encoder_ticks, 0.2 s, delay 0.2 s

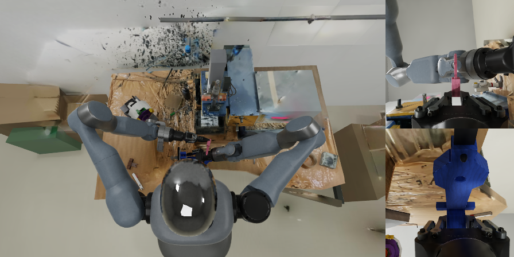R joints -146 -47 63 118 -124 -17 1, 263 42 83, 1 86 -51, -100 1 -1, 34. L joints -50 -63 130 -107 26 -12 -63, 316 -80 254, -15 -99 -4, 7 3 -100, 16. Camera -16 -15 1283, 36 1 -93, -1 -100 -1
385,1513,2765,3396,640,1855,2055,34,1476,1327,3526,830,2344,1915,1327,16

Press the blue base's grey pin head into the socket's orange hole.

400,1530,2756,3414,633,1857,2058,18,1508,1346,3538,848,2353,1932,1310,0
